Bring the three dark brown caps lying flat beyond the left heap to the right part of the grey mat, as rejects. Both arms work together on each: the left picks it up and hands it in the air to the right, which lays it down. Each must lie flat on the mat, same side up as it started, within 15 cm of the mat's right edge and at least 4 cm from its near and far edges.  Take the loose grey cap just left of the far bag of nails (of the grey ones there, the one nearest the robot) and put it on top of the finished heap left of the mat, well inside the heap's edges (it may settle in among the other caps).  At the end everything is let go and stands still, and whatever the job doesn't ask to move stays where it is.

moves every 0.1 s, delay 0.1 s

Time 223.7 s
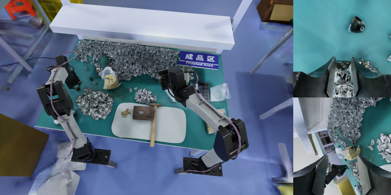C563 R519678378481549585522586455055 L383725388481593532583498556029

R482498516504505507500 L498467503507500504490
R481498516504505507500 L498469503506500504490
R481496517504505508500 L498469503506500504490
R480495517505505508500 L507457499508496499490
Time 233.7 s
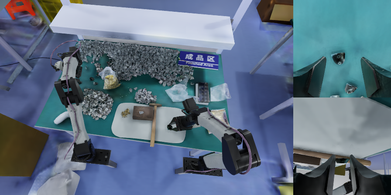C563 R539725317467594504517510402027 L378727403446584501497497600066

hold
R502507496496500498490 L500500499500500500491
R502514493493500497490 L498501497500500499491
R503518492491500496490 L499507496499500499490
R504521490489500496490 L500513495498500499495
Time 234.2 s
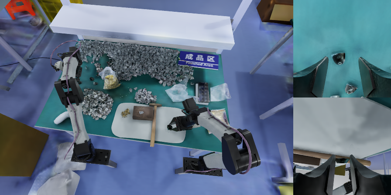C563 R539726316468595503517509402027 L378728403446584501497497600057

R503518491491500497490 L499515496498500499495
R503514493493500497490 L499517499498500499500
R502510495495500498490 L498518500
R502508496496500498490 L498520500498500499500
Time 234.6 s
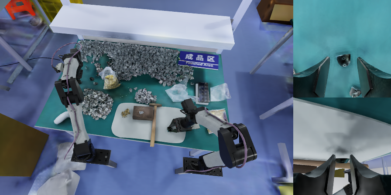C563 R539730315469595497517502402027 L378732400447585497498502600051

R502507496496500498490 L498514501
R502507496496500498490 L498509502
R502507496496500498490 L498509502
R502507496496500498490 L498509502
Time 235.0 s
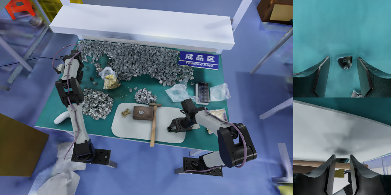C563 R539730315470595496517501402027 L379733400447585496498503600051

R501505497497500498490 L498509502
R501502498 L498509502
R501502498 L498508502
R501502499 L498508501
R501502499 L499508501
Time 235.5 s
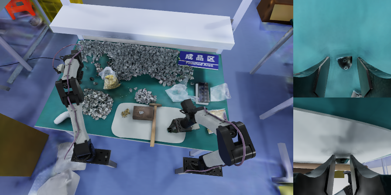C563 R540731314470595494517500402027 L378733400447585496498503600051

R502502499 L499508500
R502502499 L500508499
R502502499 L500508499
R501502499 L500507498
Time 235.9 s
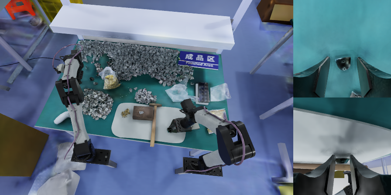C563 R540731314470595494517499402027 L378733401446584497498502600051

R501502499 L501507498
R501502499 L501507498
R502502499 L501507497
R502502499 L501507497
R502502499 L501507497
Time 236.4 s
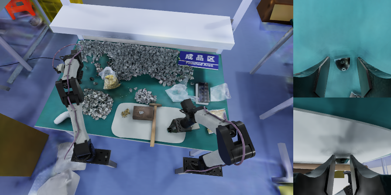C563 R540731314470595494517499402027 L378733401446584497498502600051

R501502499499500499514 L501507497499500498491
R501502499 L501507497499500498491
R502502498499500499506 L502507496498500498487
R502501496 L503507495498499498491
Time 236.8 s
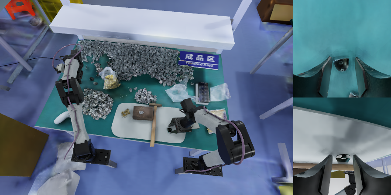C563 R539731315470595494517499401038 L377734402446584498498501600041

R502501496499500499504 L503507494498499497486
R502501498500500499505 L504507495498499497490
R500490503505500501500 L503489499502499498488
R499478506510500503500 L503471502506499499490
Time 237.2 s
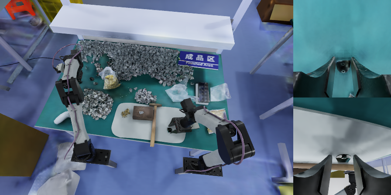C563 R539731315470595494517499401040 L377734402445583498498501600029

R497461511518500506500 L502447505511499500491
R494446519526500508500 L501422507516500502491
R494456517522500507500 L501423507516500502490
R496474512513500504500 L502425508515500503490
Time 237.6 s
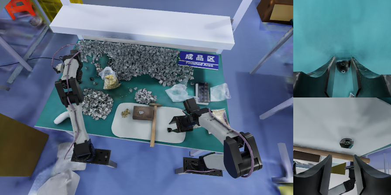C563 R539721317466594508517514402040 L377732402446584499498500600029

R499490507506500502500 L503434508514500503490
R499493507505500501500 L504446506511500502490
R498493508505500501500 L504450506510500502490
R497493508505500502500 L504450506511500502490
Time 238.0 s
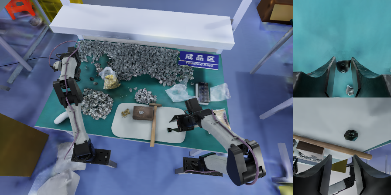C563 R539719317465593511517518403040 L376727402445584502497496600029

R497481516506502500500 L511435507517501500490
R497470525507503499500 L518423507522502498490
R490452561522509498500 L541412514538506491490
R484440592536515498500 L561409525552509486490
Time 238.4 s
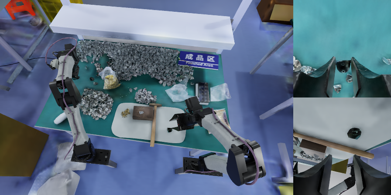C563 R539715320466593515516522404040 L379715401448585510498487599029

R477439602542517499506 L580420515552510483490
R472439607545517501506 L586425512551509483490
R468439604544516502510 L587434507547508483490
R465436601545515503507 L586440504545506483490
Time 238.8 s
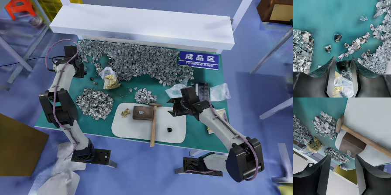C563 R533702344474584547509550414046 L402698396464581546501451587029

R461434596545514504507 L584440507546505483490
R459434591545514504500 L584436509548505482490
R455439583542515504500 L583433510550505481490
R453443575540515504500 L582430510551505481490
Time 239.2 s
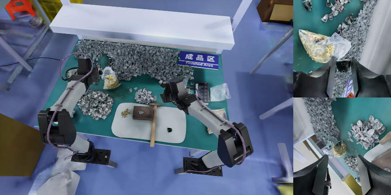C563 R522695367482566573506575434054 L430690391480566572498426567029

R445459559532512503500 L579449505543504483490
R440474545524509502500 L574467500534503485490
R439484527514504502500 L564489496518502492490
R441490514506500503500 L555505495506501498490
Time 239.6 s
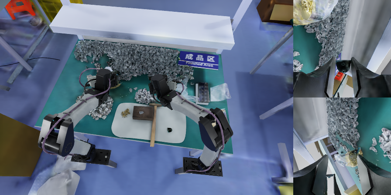C563 R504694381489550586507586450054 L458688388497546589494411546029

R453481509505498506500 L543505499501502501490
R462477507506497508500 L535501500500504501490
R478480507505499507500 L520486504503502499490
R486485508504501506500 L510480506506500497490
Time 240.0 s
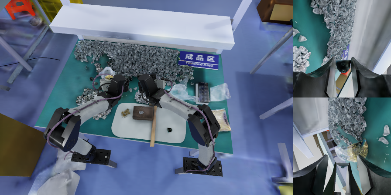C563 R490692382484548586509588453054 L473695384502549587500413549029

R489487508504501506500 L505482506505499497490
R490487507504501506500 L504484506505499497490
R490487507504501505500 L504484505505499497490
R490487507504501505500 L504484505505499497490
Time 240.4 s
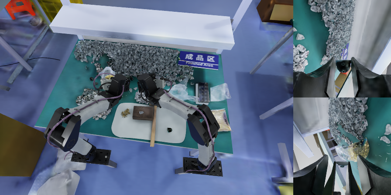C563 R489692383484548586509588453054 L473694384502549587500413549029

R491488506504501505500 L504484505505499498490
R494490504503501504500 L503486505504499498490
R497492504503501503500 L502489504504499498490
R498492504503501503500 L501494502503500498490
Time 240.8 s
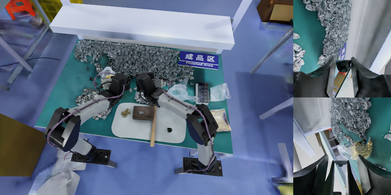C563 R487691383483547587507588454054 L474691385502547588499412547029

R499494503503501502500 L501497501
R500496502
hold
L500502499
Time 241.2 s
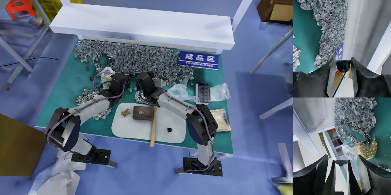C563 R487689384483544588504590456054 L474690386502544590497410544029

L500503498
R500502499 L499503498
R500502499 L499504498
R500502499 L499504498
R500502499 L500504498
R501502499 L500503498
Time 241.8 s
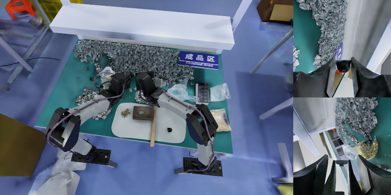C563 R487688384483543589504590457054 L474690386502544590497410544029

R501502499
R501502499
R501502500
R501502500
R501502499
R496503500499500499492
R491504501499500499492
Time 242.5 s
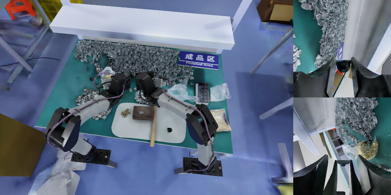C563 R487689384483543589504590457053 L474690386502544590498410545029

R489503500499500500491
R490501500
R495498500
R499496501
